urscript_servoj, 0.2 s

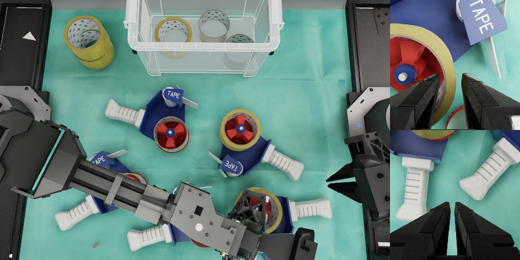R joints 44 -34 55 -21 47 43, -134 -258 149, -11 49 -87, 98 22 0, 0. L joints -22 46 -38 1 61 -5, -235 -114 73, -12 -33 -93, -95 31 1, 20. Camera -133 3 687, 19 1 -98, 1 -100 -1
servoj([0.7700, -0.6002, 0.9520, -0.3626, 0.8144, 0.7541]) # right
rq_move(255) # right
servoj([-0.3844, 0.7946, -0.6645, 0.0159, 1.0578, -0.0787]) # left
rq_move(176) # left

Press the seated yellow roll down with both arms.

servoj([0.7700, -0.6002, 0.9520, -0.3626, 0.8144, 0.7532]) # right
servoj([-0.3789, 0.7961, -0.6704, 0.0161, 1.0607, -0.0810]) # left
rq_move(172) # left
